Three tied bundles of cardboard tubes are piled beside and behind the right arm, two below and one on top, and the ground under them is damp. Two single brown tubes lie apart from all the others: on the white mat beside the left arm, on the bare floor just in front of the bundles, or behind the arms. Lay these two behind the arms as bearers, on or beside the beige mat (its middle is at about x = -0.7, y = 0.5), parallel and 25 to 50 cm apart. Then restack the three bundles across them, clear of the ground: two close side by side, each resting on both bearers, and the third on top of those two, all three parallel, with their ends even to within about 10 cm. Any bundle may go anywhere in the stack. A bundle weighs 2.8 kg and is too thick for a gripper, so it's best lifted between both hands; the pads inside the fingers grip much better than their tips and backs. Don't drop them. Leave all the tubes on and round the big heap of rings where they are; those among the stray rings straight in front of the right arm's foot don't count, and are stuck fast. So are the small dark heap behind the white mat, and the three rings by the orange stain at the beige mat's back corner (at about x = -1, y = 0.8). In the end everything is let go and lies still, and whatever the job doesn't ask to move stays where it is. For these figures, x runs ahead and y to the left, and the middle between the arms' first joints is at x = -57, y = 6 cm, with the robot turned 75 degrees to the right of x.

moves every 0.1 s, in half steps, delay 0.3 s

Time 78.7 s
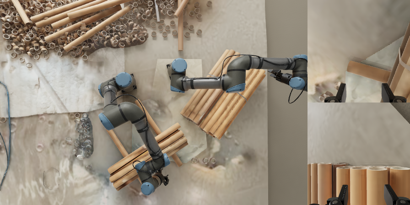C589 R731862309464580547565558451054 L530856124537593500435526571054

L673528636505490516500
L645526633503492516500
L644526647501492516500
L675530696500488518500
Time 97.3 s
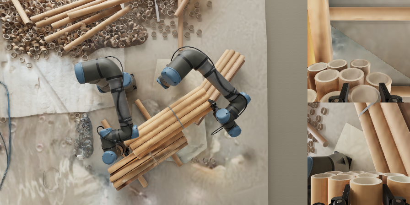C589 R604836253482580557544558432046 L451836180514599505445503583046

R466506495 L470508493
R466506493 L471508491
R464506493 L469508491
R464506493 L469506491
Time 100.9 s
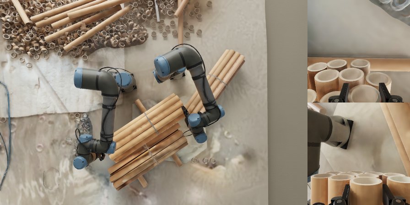C589 R558850242482581556544558431046 L405851169513599505445503583046

R467512489 L473512488
R467512489 L471512485
R467510489 L473512486
R467512489 L473514488
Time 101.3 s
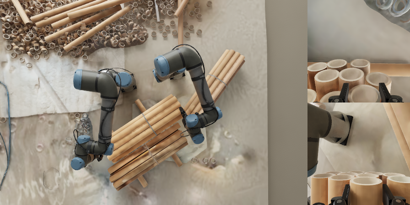C589 R554852240482581556544558431046 L401852168513599505445503584046

R467512489 L473512488
R477508492 L481508490
R477508490 L481508490
R475508490 L479510488
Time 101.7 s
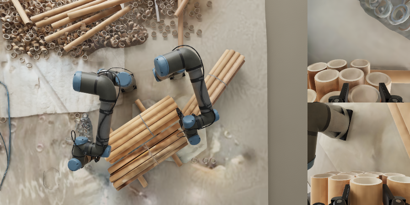C589 R549854238482581556544558431046 L395854166513599505445503583046

R467510485 L471512485
R469510485 L473512484
R469510485 L473512486
R469510487 L473514486
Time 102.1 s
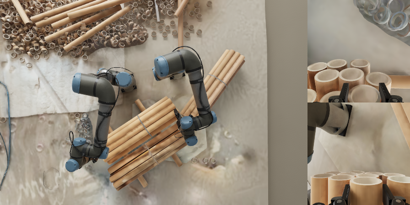C589 R545856236482581557544558431046 L391856164513599505445503583046

R469510487 L473512486
R469510485 L473512484
R477506488 L481508488
R481510486 L485514487
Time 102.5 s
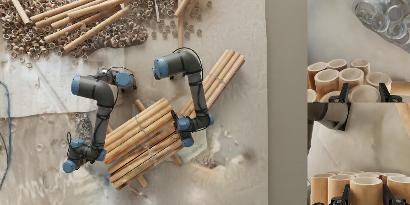C589 R539858234482581557544558431046 L386858162514599505445503583046

R485516487 L489518485
R483520482 L488522481
R485518485 L489520485
R487516487 L491518485
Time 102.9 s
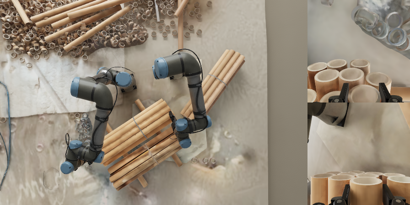C589 R536860232482581557544558431046 L383860160513599505445503583046

R487514487 L491516487
R491508491 L495510490
R497508492 L499512492
R501508494 L505512492
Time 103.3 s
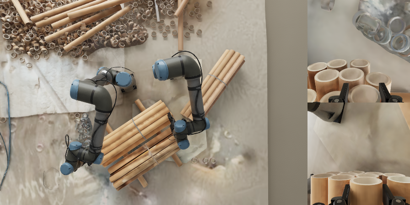C589 R534864229482581557544558431046 L381863157513599505445503583046

R503512492 L507516491
R503510494 L507514493
R503510494 L505514492
R501510494 L505514494
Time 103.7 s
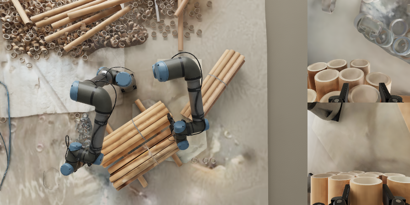C589 R533865228482581556544558431046 L380865156513599505445503583046

R501510494 L505514494
R500508496 L505512494
R500506498 L504510496
R500506498 L504510496
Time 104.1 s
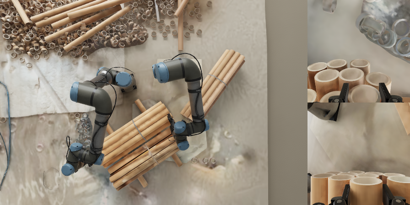C589 R534867227482581556544558431047 L381867155513599505445503583046

R500506498 L504510496
R500506498 L504510496
R500504498 L504508496
R500504498 L504508496
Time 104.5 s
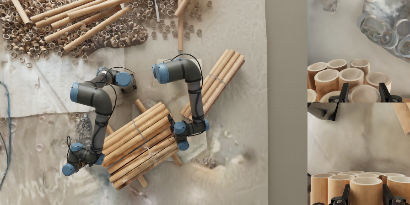C589 R534868226482581556544558431047 L381868154513599505445503583046

R500504498 L504508496
R500504498 L504508496
R500504498 L504508496
R500506498 L504510496
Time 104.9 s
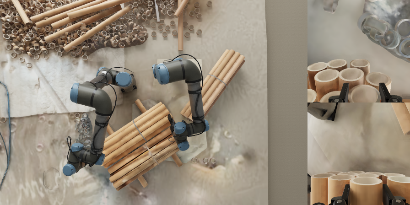C589 R535869226482581556544558431047 L382869153513599505445503583046

R500506498 L504510496
R500506498 L504510498
R500504498 L504508498
L502506498
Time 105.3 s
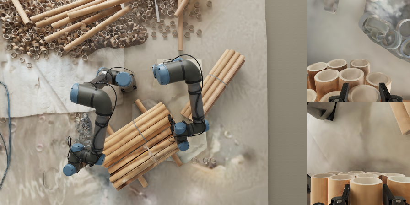C589 R535870225482581556544558431047 L382869153513599505445503583046

L502506498
L502506498
L502506498
L502504498
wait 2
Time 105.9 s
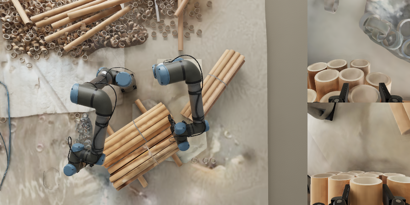C589 R535870225482581556544558431047 L382870153513599505445503583046

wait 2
R500502500502500500514 L502502500500502500514
R500502500502500500508 L502502500500502500508
R500502500500500500508 L502502500500502500508
hold
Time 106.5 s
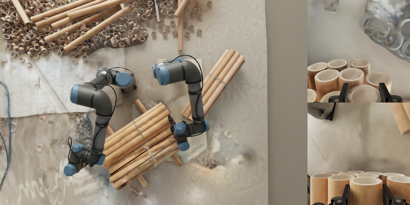C589 R535870225482581556544558431047 L382870153513599505445503583046

hold
hold
hold
hold
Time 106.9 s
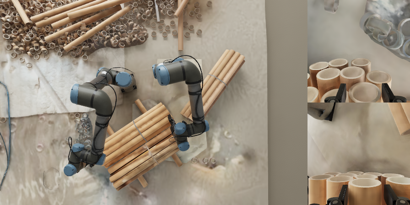C589 R535871225483581556544558431054 L382871152514599505446503584054

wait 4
R501490494 L498488500
R503482490 L498478500
R506464478 L496456498
R508454473 L492444497
R508426479 L492418497
R505406490 L496400500
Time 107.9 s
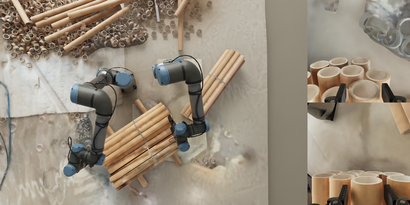C589 R535868224482581556544558431054 L382868153513599505446503584054

R502432498 L498428500
R502470498 L500470500
hold
hold
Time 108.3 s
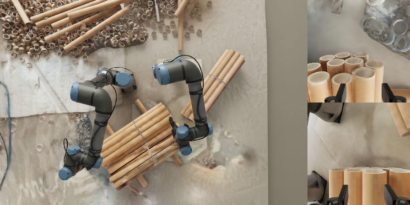C589 R536855221482580557544558432054 L382854152513599505446503584054

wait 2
R504502498500498502500
R519502494497496506500
R539504489495494510500
R562506485491492513500
R582508483486488517500
R602510483482484521500
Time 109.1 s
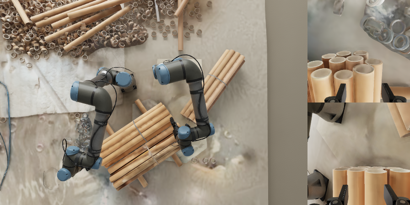C589 R538854221480581555544558432054 L382852152513599505446503584054

R622510487478482522500
R639510492472480524500
R655510500468480521500
R668510511462478519500
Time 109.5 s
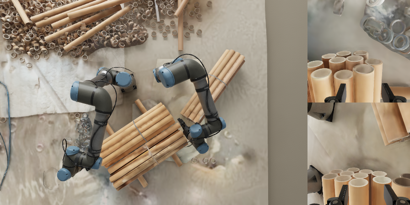C589 R554855218466582546543557430054 L382852152513599505446503584054

R679510524459478514500
R687508541455476512500
R692506557453476506500
R692506577452476500500
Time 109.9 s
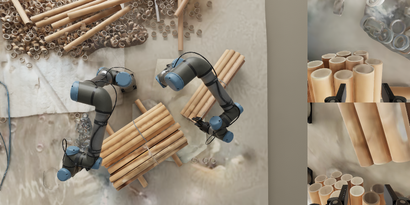C589 R583857218451584523546547425054 L382852152513599505446503584054

R690504595451476492500
R683502612451476486500
R673500628454476480500
R660500641458478474500
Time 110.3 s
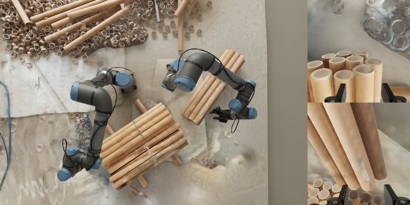C589 R618858230447584489556525421054 L382852152513599505446503584054

R647498651464478471500
R629496656469478467500
R611494658473480467500
R593494655479482466500
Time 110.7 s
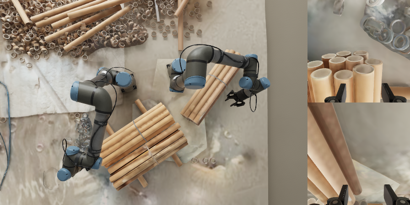C589 R650859254462583458569494428054 L382852152513599505446503584054

R577494647483484468500
R561494634489484471500
R544496618490486473500
R532496597494488477500
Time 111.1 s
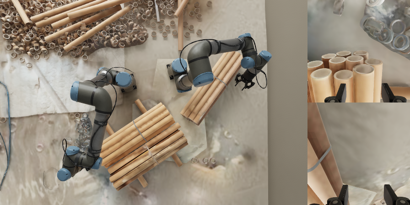C589 R670858282486580441573468440054 L382852152513599505446503584054

R520496572495492484500
R512496543499496492500
R504498518
R502500504
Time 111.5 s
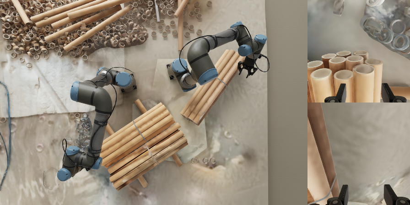C589 R678857303504577436572453448054 L382852152513599505446503584054

hold
hold
hold
R508504523499498494500
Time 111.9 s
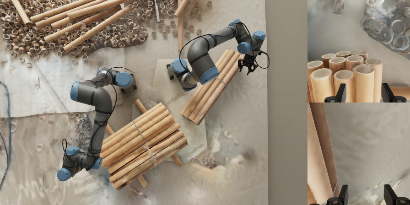C589 R678857307507577436571451449054 L382852152513599505446503584054

R519512584498492482500
R524524659499482466500
R517532718502476454500
R498532733509474449500
R482526707512478455500
R478518641511484471500
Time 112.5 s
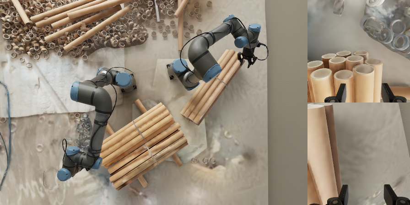C589 R682859326522574437567441454054 L382852152513599505446503584054

R488508563505494486500
R497504514
hold
hold
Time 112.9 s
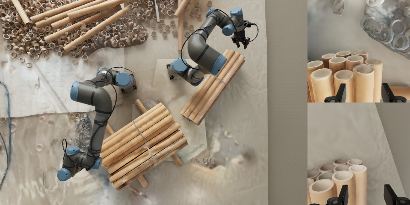C589 R680863359548569446556429458054 L382852152513599505446503584054

hold
L510496497
L545490490500498502500
L596478480500496502500
L647466477500492504500
L688458480500490504500
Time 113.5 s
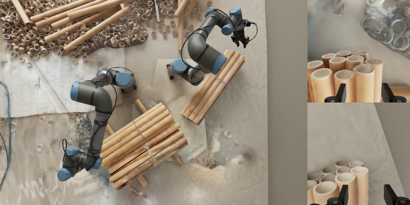C589 R679864360548569446555428458054 L383852152513599505446503584054

L725454494498490504500
L752448512498490504500
L766446535496488504500
L772446560498486504500
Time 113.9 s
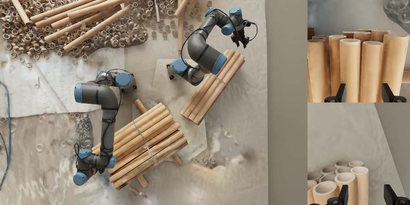C589 R679864360548569446555428458054 L410846148511599506442502581054

L767448588496486502500
L755450609496488502500
L736454629496488500500
L710460641496488500500
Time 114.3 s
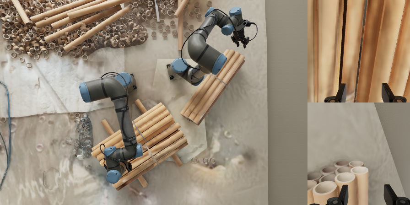C589 R679864360548569446555428458054 L459837155508600505435502576054

L680464648498488500500
L648470644498488500500
L617474631498490498500
L589482612498492498500
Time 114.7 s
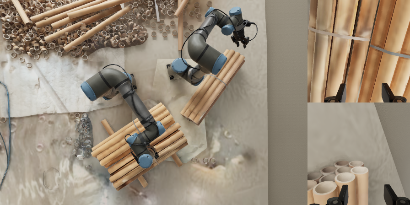C589 R679864360548569446555428458054 L502830179508600503429503571054

L561486586
L535492553
L512496523
L501498506
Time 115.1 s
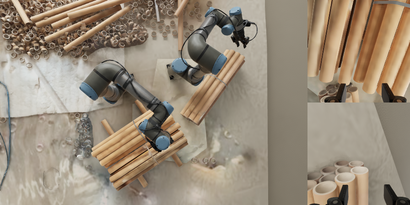C589 R679864360548569446555428458054 L523825202508600503425504566054

hold
hold
hold
L514512501500498498500
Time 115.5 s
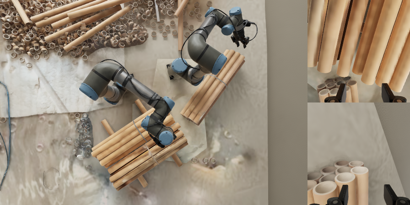C589 R679864360548569446555428458054 L526825206508600503425504566054

L548544502
L595588510498494498500
L629628521498494500500
L643654539500492498500
L638662552500494498500
L619652563500494498500
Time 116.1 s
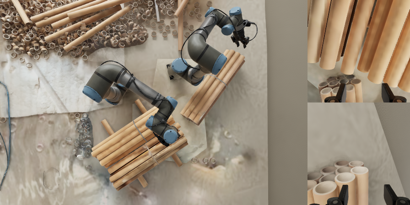C589 R679864360548569446555428458054 L536835207509600502424506565054

L591624558500494500500
L555582541
L524538520
L505510507
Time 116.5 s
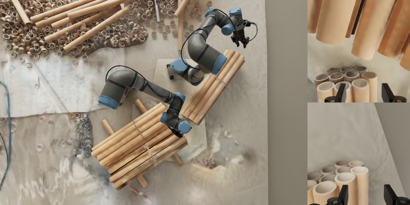C589 R679864360548569446555428458054 L560862217510599502421507561054

hold
hold
hold
R500512500 L502510500
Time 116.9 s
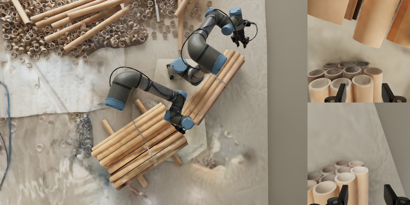C589 R679864360548569446555428458054 L565870221510599503420506560054

R502524498 L502516500
R502532498 L502522500
R504530496 L502520500
R504530498 L502520500
R504530496 L502520500
R502532498 L502522500
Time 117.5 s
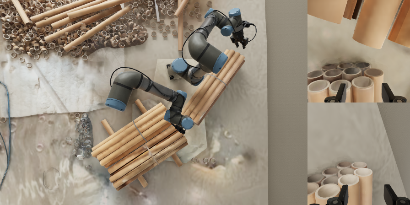C589 R680868360548569446555428458054 L565873221510599503420506560054

R502530496 L502520500
R504528498 L502520500
R504526498 L502518500
R502526498 L502518500
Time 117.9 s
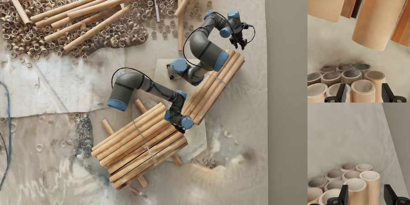C589 R680873359548569446555428458054 L565876221510599503420506560054

R502524498 L500516500
R502522498 L500514500
R502514500 L500508500
R502510496 L502510500
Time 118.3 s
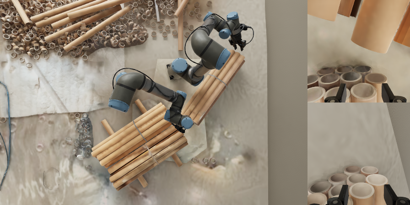C589 R681878359548569446555428458054 L566880221510599503420506560054

R505508492 L504512502
R507510489 L504516502
R507510491 L504514502
R505508492 L502514502
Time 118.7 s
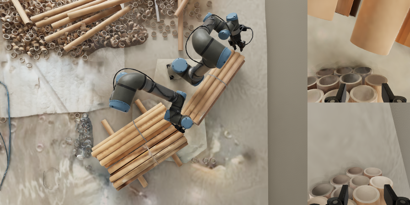C589 R681881358548569446555428458054 L566882221510599503420506560054

R503508492 L502512502
R503506492 L502510502
R505506494 L502508500
R505506494 L502508502
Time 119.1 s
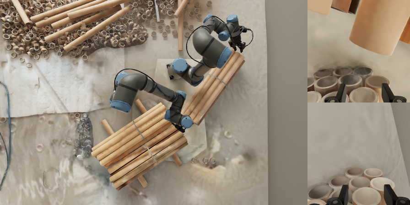C589 R682883357548569446555428458054 L566884221510599503420506560054

R502506496 L502508500
R502504496 L502508502
R502502498 L500506500
R502502496 L502504502
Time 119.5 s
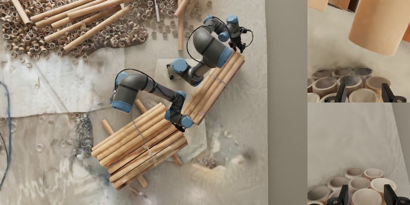C589 R683884355548569446555428458054 L567886221510599503420506560054

R500502496 L502504502
R499504494 L504504502
R498502496 L502504502
R500502496 L502504502
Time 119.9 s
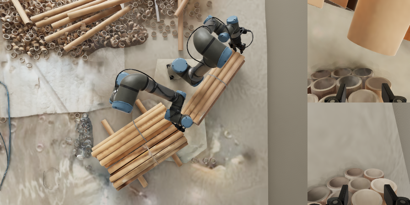C589 R683884355548569446555428458054 L567887222510599503420506560054

R500500496 L504502502
R501502494 L504502502
R498502496 L504502502
R500502496 L504502502
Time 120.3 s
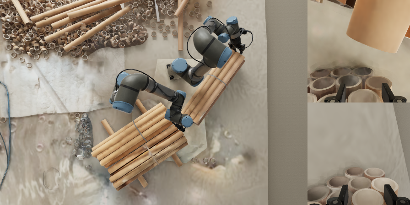C589 R683885354548569446555428458054 L567887222510599503420506560054

R500500496 L504504502
hold
hold
hold
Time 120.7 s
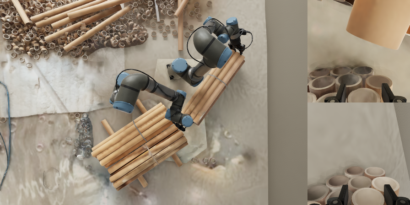C589 R683885353548569446555428458054 L568888223510599503420506560054

hold
R498498500
hold
R496498500 L500500502
R496498502
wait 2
